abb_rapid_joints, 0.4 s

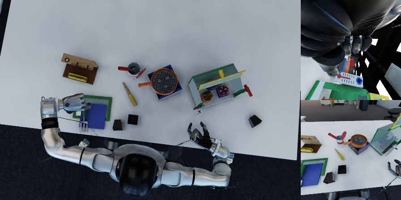R joints -18 -86 91 10 -83 81 -79, 222 -209 61, 95 30 5, 29 -96 4, 35, tips -13 -73 135, -13 -121 132, 0 -81 80, 14 -82 76, 29 -85 72. L joints -9 89 -19 23 102 -61 86, 211 290 78, 26 -15 -95, 21 -95 21, 42, tips -9 65 136, -11 120 133, -1 80 80, 14 84 74, 31 84 74. Camera 85 -33 1461, 14 3 -99, 20 -98 0
T_ROB_R: MoveAbsJ [-18.5,-86.3,91.0,9.6,-82.8,81.0,-79.2], vmax, fine, tool0;
T_ROB_R: g_MoveTo 35.3;
T_ROB_R: Set_thumb [-13.1,-72.7,134.9];
T_ROB_R: Set_index [-13.3,-121.2,132.2];
T_ROB_R: Set_middle [-0.1,-80.9,80.2];
T_ROB_R: Set_ring [14.2,-82.1,75.8];
T_ROB_R: Set_little [29.0,-84.7,72.4];
T_ROB_L: MoveAbsJ [-8.7,89.1,-18.8,23.1,102.4,-61.1,86.1], vmax, fine, tool0;
T_ROB_L: g_MoveTo 41.8;
T_ROB_L: Set_thumb [-8.9,64.6,136.0];
T_ROB_L: Set_index [-11.3,119.5,133.1];
T_ROB_L: Set_middle [-0.5,80.4,79.5];
T_ROB_L: Set_ring [14.3,83.6,74.1];
T_ROB_L: Set_little [30.7,84.2,74.4];

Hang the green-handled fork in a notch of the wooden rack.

T_ROB_R: MoveAbsJ [-15.6,-85.6,88.0,9.6,-82.0,82.1,-80.5], vmax, fine, tool0;
T_ROB_R: g_MoveTo 40.4;
T_ROB_R: Set_thumb [-12.8,-73.4,134.7];
T_ROB_R: Set_index [-13.2,-120.5,132.2];
T_ROB_L: MoveAbsJ [5.6,97.3,-17.7,11.1,93.1,-44.7,75.6], vmax, fine, tool0;
T_ROB_L: g_MoveTo 39.3;
